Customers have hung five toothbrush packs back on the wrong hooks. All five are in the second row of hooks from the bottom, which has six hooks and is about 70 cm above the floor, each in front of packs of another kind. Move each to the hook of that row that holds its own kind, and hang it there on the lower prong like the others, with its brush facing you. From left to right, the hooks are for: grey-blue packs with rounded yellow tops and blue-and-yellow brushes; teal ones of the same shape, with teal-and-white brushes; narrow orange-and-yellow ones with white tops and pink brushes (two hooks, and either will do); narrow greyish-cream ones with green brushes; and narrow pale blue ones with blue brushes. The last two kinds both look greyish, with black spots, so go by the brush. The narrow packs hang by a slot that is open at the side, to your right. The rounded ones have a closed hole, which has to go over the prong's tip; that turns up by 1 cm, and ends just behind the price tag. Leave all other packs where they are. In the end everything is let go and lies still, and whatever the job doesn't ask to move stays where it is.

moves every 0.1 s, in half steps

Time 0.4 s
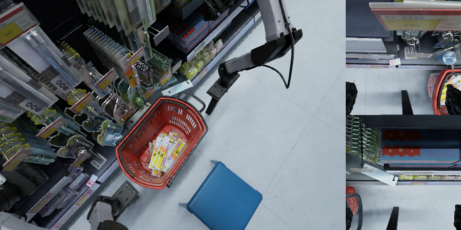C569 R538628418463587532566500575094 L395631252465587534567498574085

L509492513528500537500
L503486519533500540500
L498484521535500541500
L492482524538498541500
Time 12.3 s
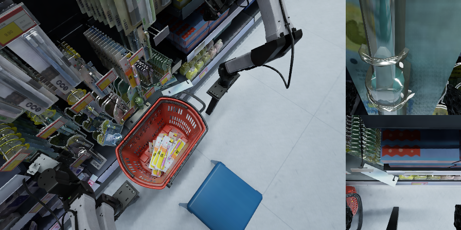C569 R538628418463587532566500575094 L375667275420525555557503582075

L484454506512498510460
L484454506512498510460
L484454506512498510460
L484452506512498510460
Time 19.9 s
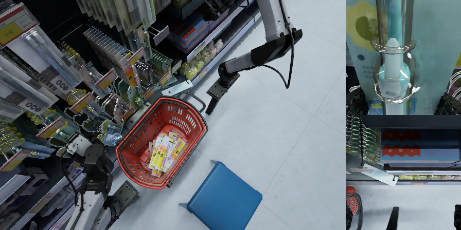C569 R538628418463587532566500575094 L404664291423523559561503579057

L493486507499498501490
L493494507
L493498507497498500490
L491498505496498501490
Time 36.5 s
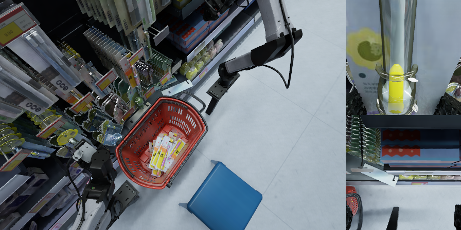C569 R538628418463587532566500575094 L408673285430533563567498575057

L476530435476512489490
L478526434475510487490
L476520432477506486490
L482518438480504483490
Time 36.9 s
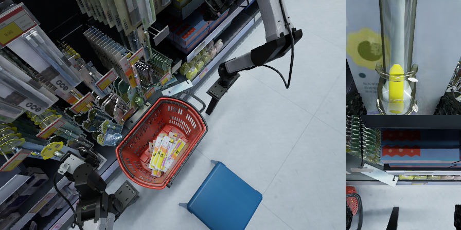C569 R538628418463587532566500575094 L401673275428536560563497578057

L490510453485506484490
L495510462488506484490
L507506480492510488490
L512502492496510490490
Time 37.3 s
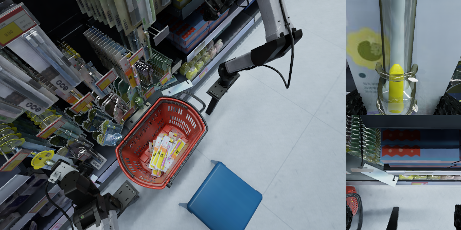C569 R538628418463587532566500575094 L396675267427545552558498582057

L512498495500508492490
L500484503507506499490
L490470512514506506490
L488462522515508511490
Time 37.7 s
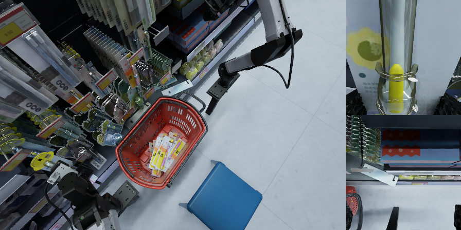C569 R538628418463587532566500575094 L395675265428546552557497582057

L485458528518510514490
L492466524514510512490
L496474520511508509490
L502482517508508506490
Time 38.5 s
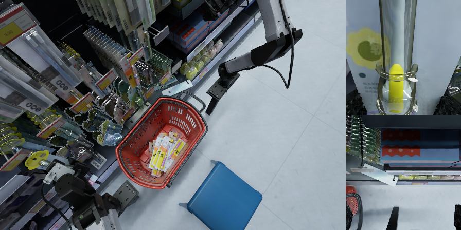C569 R538628418463587532566500575094 L393672267426540555558495581057

L505492512506508503490
L505494512506508503490
L505494512506508503490
L505494512506508503490
L505494512506508503490
L504494510506506503490
L504494510506506503490
L504494510503506503490
L504492507503506503490
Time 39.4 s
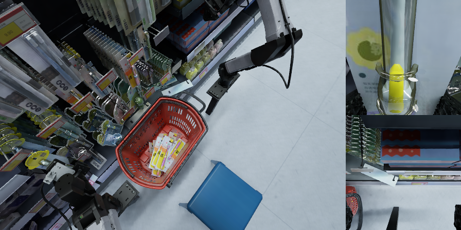C569 R538628418463587532566500575094 L393671268427540555558495581057

L504494507503506503490
L504494507504506502490
L504494507504504502490
L503494506
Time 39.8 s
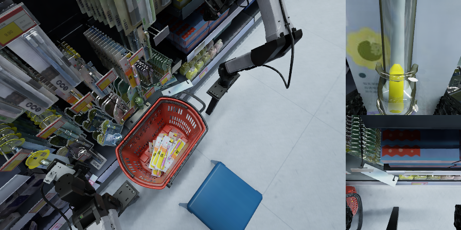C569 R538628418463587532566500575094 L394671268427540556559495580057

L503494506
L503494506
L503494506
L503494506
L503494506
L503494506
L494478511510502508490
L485464516516500512490
L481460517518500514490
L478464515516498512490
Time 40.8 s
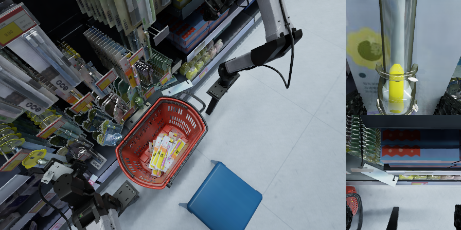C569 R538628418463587532566500575094 L392668269425534557558493581057

L481472512512498510490
L485478511511500509490
L487482509510500508490
L488482508510500508490
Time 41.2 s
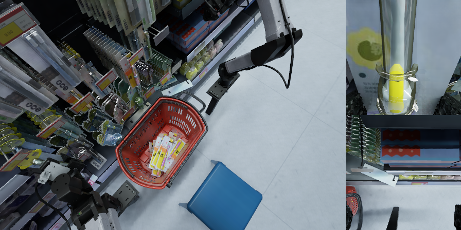C569 R538628418463587532566500575094 L389666270423530556557492582057

L490478509511500509490
L488476511511500509490
L484472509512500510490
L480466510515498513490
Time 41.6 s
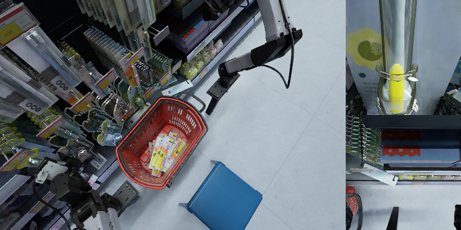C569 R538628418463587532566500575094 L387663271421525556556491582057

L477466510515498513490
L480466510515498513490
L481470509512498513490
L485474508511500512490
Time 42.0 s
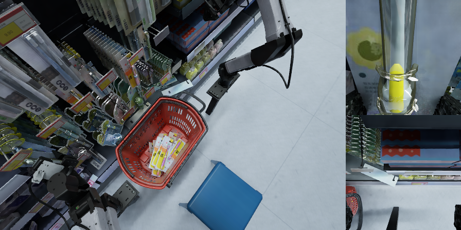C569 R538628418463587532566500575094 L384661272419520555554489583057

L488482505508500509490
L490486507507500507490
L492492510505502506490
L492494510504502504490
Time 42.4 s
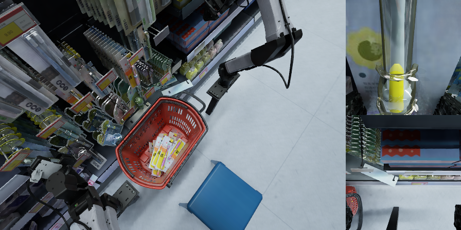C569 R538628418463587532566500575094 L382660273418518555554488584057

L494498508501502504490
L493500507500502503490
L494498505
L497496503
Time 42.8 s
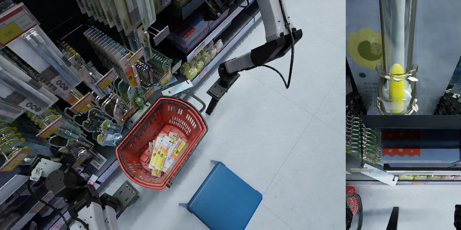C569 R538628418463587532566500575094 L381662274418519554553489584057

L500492503
L500490503504502504490
L500492500503500503490
L499496499501498501490
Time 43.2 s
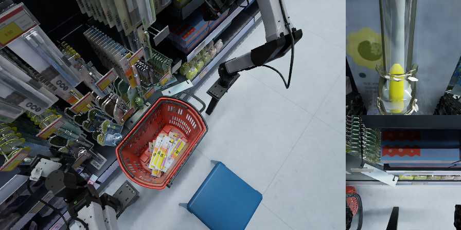C569 R538628418463587532566500575094 L381661274418518554553489584057

L499496499
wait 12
L500492503504502504490
L500488508507506507490
L492490512508506509490
L486492518508506509490
L479484522507506510490
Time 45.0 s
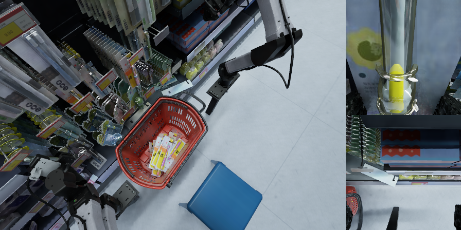C569 R538628418463587532566500575094 L379662275417517554553489584057

L479472524508506512490
L485466522508506512490
L488474519505506509490
L486476518504506507490
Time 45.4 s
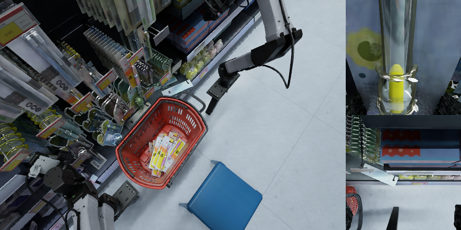C569 R538628418463587532566500575094 L377663276417516554553489584057

L488482516501506504490
L491478514501506504490
L495476510503506506490
L495478510504506504490
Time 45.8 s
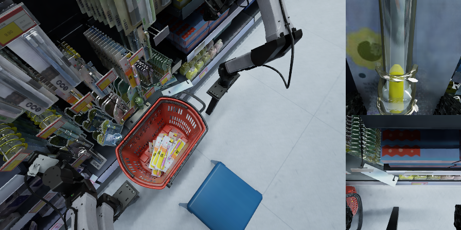C569 R538628418463587532566500575094 L376664277418517554553490584057

L498478510504504504490
L498486507503504503490
L500492506501502501490
L501498504500502500490
L501504504499502499490
L501506501
L501506501
L501506501
L503506503
L503506503
L503506503
L503506503
L501506501
L501506501
L503506503
L503504503
L503504503
L501504501
L501504501
L501492507500504500528
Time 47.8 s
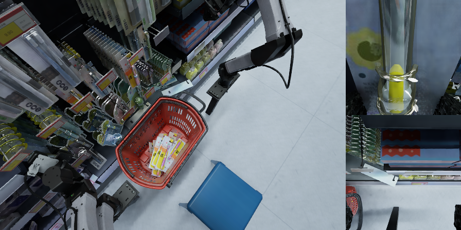C569 R538628418463587532566500575094 L376663277418517554553490584058

L499480511504506504528
L498480510504506504524
L498480510503504503500
L509506495493502498500
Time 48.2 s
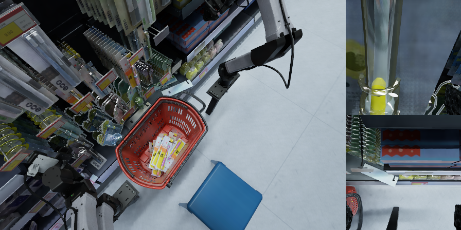C569 R538628418463587532566500575094 L376663277418516554553490584083

L521530481482498492500
L537538466475498490500
L547552454468496489500
L558550442464492487500
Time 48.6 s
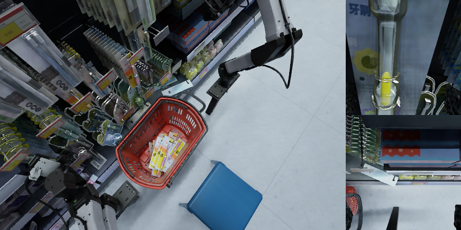C569 R538628418463587532566500575094 L381659274417513554553492584083

L561548434461488487500
L542554445464490484500
L543550453470488482500
L551542461477486480500
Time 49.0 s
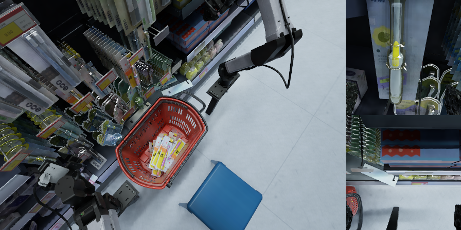C569 R538628418463587532566500575094 L388660268416517551551498586083

L564510493495490488500
L553492508506486492500
L531494507506478495500
L525496513507476499500
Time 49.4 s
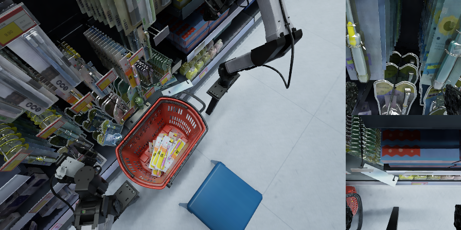C569 R538628418463587532566500575094 L402661275420522556557496582083

L526486522511478503500
L535478538517482504500
L523472528518484502500
L524472532517486501500
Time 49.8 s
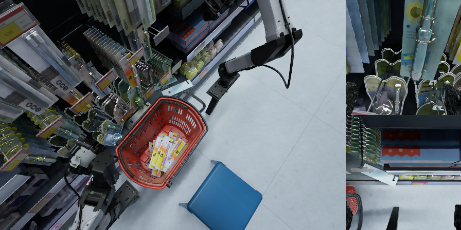C569 R538628418463587532566500575094 L408663282419521555556498583083

L531478537513490502500
L546484553507496502500
L536494543
L535494538500496503500
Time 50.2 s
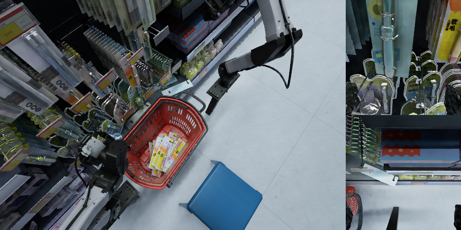C569 R538628418463587532566500575094 L416663290419521555557500582083

L539492540498496504500
L550496552493498507500
L550502552490498509500
L546506547488498511500
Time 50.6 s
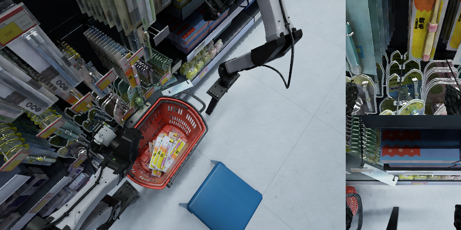C569 R538628418463587532566500575094 L424663300421521557558499581083

L545502546490498512500
L527500527490496512500
L527500527490496512500
L532500533488496514500
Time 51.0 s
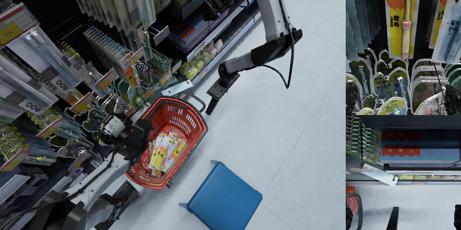C569 R538628418463587532566500575094 L433663310422520559560499580083

L546502547487498515500
L528502528487498515500
L526502525487498515500
L530502530487498515500
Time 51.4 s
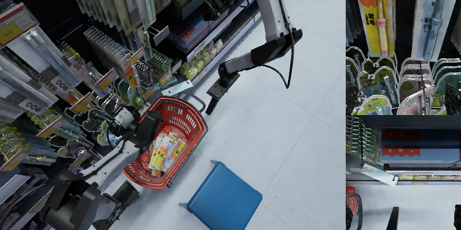C569 R538628418463587532566500575094 L440663318422520560561499579083

L546504547487500515500
L531506531487500515500
L527508527485500513500
L531508534485500513500
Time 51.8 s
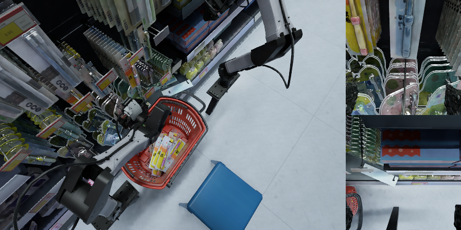C569 R538628418463587532566500575094 L447663327423520561562499578083

L546508550485500513500
L534510534485500513500
L531514531485500513500
L531516534485502511500
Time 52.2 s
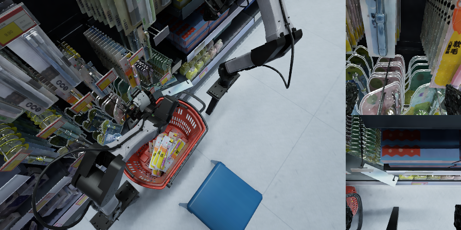C569 R538628418463587532566500575094 L454663335424520562563498577083

L544518549488502508500
L538518539487502509500
L535520536485504508500
L530522533484504509500
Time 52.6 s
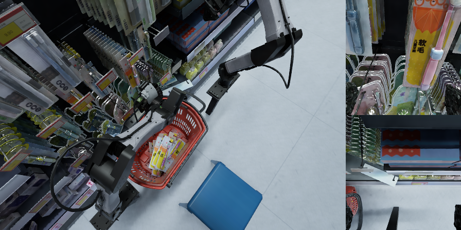C569 R538628418463587532566500575094 L462663345426520564564493576083

L528522534484504509500
L525524531483504510500
L516526518481502512500
L508524515480502513500
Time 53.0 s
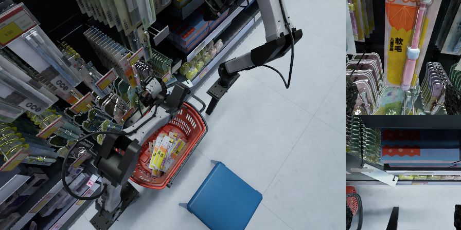C569 R538628418463587532566500575094 L466663351427520565565491576083

L501524513480502513500
L497524511480502513500
L495524513480502513500
L497522514483502510500
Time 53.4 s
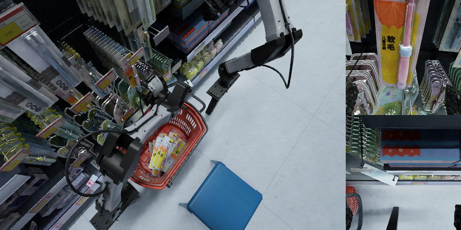C569 R538628418463587532566500575094 L467664352427520565566494575083

L491520517484502509500
L484520515485500508500
L482520513487500509500
L485520508487498509500
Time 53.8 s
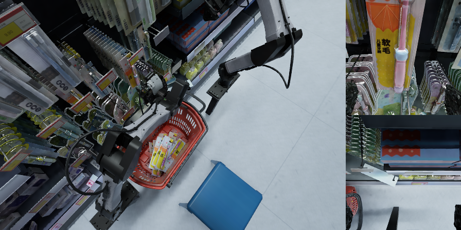C569 R538628418463587532566500575094 L467664354428521566566495575083

L490522504487500509500
L491524502485500508500
L491524502487500506500
L490526501485500508500
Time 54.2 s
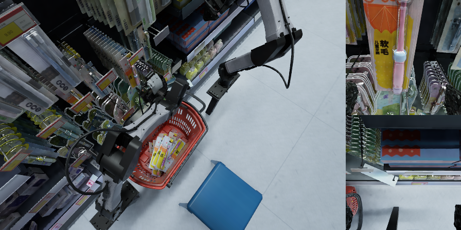C569 R538628418463587532566500575094 L467663355428521566567495574083

L490524501485498508500
L489524499487498509500
L489524499487498509500
L490524498487498509500
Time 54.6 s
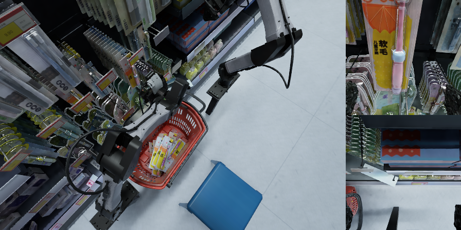C569 R538628418463587532566500575094 L467663355428521566567495574083

L490524498485498508500
L490524498487498509500
L489524497487498509500
L487526498485498508500
L484536501484500509500
L480548505481502509500
L464560514477504510500
L448574517474504513500
L436572525474502513500
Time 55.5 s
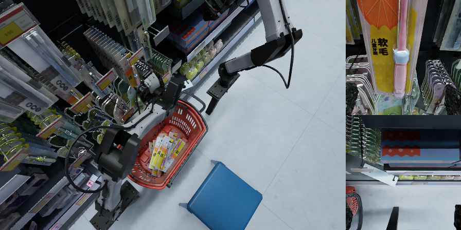C569 R538628418463587532566500575094 L462667358428522566567498574083

L435566529475502512500
L446546536481502509500
L457530536487502506500
L470528527488502505500
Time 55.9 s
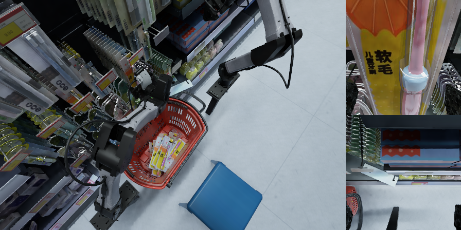C569 R538628418463587532566500575094 L453670363427523564566502575083

L479526519488502505500
L490524512488502505500
L492522510489502502500
L494524505489502502460
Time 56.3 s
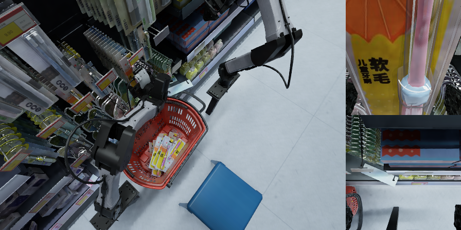C569 R538628418463587532566500575094 L452670364427523565567502574074

L494524505489502502460
L493524504488500505460
L491524502488500505460
L491524502488500505460
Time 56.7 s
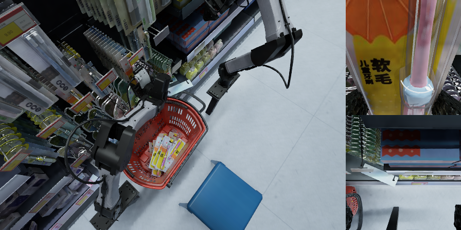C569 R538628418463587532566500575094 L452670364428523565567502574057

L491524502488500505460
L498506489488498505490
L503486473488494505490
L509480465490494507490
